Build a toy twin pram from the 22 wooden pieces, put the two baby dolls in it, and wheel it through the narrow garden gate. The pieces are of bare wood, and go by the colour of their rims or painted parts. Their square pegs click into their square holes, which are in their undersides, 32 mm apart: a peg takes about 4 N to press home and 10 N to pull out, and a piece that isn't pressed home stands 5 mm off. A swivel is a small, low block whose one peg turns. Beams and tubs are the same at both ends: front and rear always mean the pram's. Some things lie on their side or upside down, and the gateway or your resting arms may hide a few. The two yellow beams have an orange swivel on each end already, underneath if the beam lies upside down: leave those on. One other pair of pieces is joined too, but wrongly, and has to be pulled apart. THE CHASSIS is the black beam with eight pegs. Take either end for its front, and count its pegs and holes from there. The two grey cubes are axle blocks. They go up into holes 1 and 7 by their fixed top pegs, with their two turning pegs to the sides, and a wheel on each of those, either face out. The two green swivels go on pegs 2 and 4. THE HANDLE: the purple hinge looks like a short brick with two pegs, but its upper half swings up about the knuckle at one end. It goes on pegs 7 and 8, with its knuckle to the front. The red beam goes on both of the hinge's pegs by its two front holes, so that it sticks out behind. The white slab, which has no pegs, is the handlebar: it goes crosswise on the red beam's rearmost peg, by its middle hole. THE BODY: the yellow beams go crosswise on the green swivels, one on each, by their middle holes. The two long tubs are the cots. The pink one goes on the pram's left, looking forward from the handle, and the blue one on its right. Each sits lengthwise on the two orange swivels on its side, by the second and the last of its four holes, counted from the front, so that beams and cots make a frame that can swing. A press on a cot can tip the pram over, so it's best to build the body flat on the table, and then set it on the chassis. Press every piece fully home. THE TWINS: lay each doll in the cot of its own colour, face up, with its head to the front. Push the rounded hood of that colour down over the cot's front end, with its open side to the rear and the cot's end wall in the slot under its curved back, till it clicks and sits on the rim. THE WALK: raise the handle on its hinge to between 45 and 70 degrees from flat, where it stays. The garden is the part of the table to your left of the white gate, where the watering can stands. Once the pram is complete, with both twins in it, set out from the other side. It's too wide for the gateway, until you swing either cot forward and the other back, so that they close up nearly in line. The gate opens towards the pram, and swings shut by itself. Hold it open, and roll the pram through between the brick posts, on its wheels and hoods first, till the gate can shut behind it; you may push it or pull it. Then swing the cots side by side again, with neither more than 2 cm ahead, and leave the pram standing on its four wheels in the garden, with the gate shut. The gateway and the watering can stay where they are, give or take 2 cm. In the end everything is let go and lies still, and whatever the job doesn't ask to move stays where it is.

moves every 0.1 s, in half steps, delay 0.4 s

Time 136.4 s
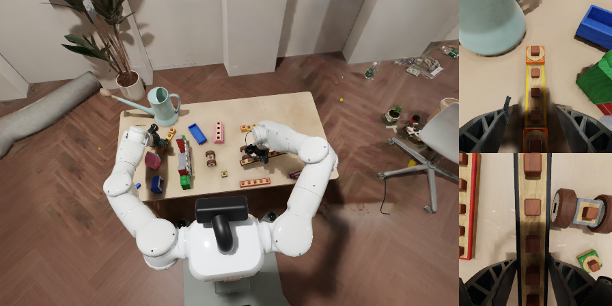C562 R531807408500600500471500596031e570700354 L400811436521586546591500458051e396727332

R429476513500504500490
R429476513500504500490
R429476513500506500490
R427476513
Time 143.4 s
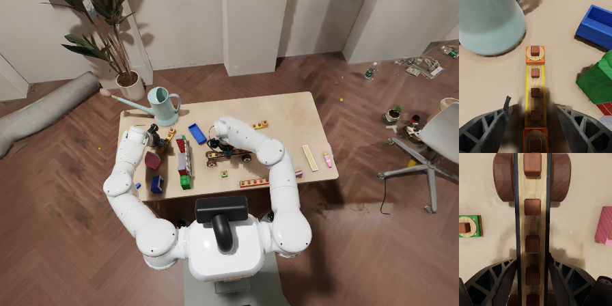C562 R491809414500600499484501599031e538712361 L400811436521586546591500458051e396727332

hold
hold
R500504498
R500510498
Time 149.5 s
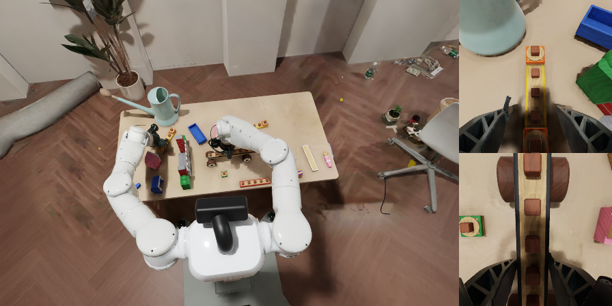C562 R492809414497600499484500599031e540713361 L400811436521586546591500458051e396727332

hold
R500500500
hold
R500502500
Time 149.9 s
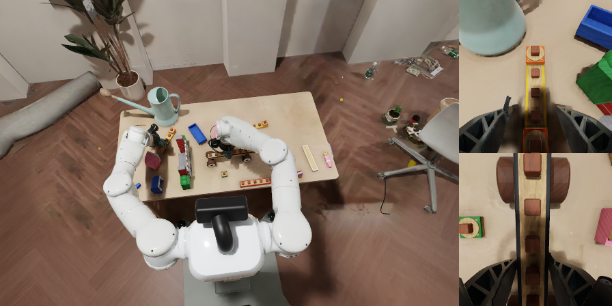C562 R491810414497600499484500599031e540713361 L400811436521586546591500458051e396727332

hold
hold
R500502500
R500504500
R500504500
R500504500
R500506500
R500504500
R500500500
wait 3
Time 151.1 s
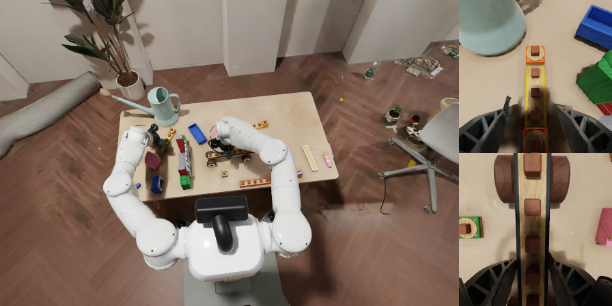C562 R491811414497600499484500599031e539713361 L400811436521586546591500458051e396727332

hold
R500496500500500498490
R500494500500500496490
R500492500
R500466502
R500442502
R500454504
R500480502
hold
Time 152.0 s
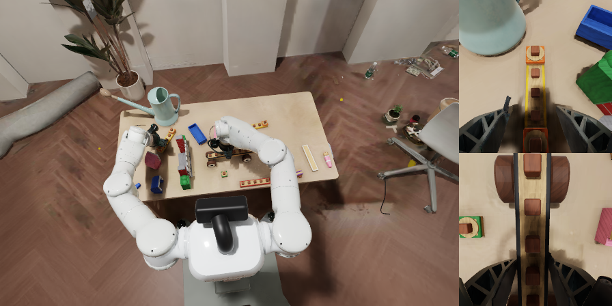C562 R491809414499600499484501599031e539712361 L400811436521586546591500458051e396727332

hold
hold
hold
R500506500500502498490
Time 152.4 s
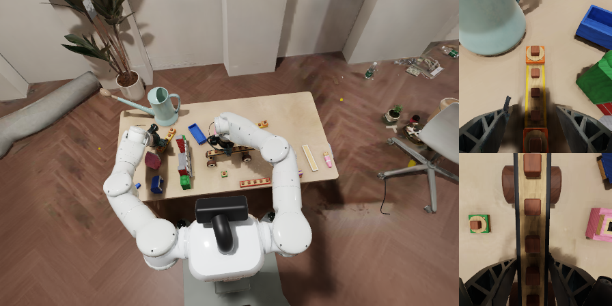C562 R491803414499600499484500599031e540708361 L400811436521586546591500458051e396727332

R500512500
R498512500
R500512500
R500514500
R500512498
R500512498500500498490
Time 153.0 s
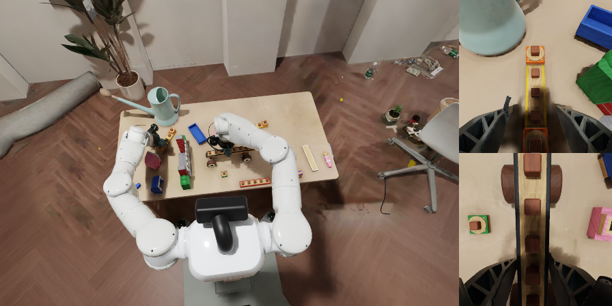C562 R491804414500600499485501599031e540709361 L400811436521586546591500458051e396727332

R500514500
R500512500
R500508502
R500508502
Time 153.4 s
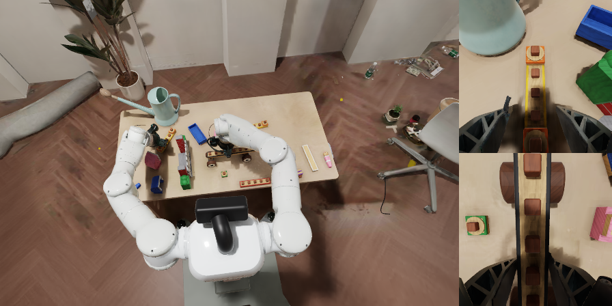C562 R491806414500600499485501599031e539710361 L400811436521586546591500458051e396727332

R502508500
R502506500
R500506500
R500506500
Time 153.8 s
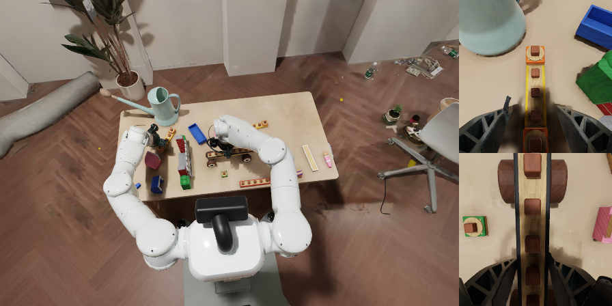C562 R491807414500600499485501599031e539711361 L400811436521586546591500458051e396727332

R502506502
R502504502
R500504502
R500504502
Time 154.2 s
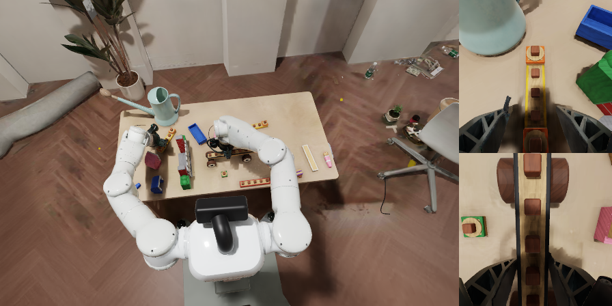C562 R491809414500600499485501599031e538712361 L400811436521586546591500458051e396727332

R500506502
R500506500
R502504500
hold
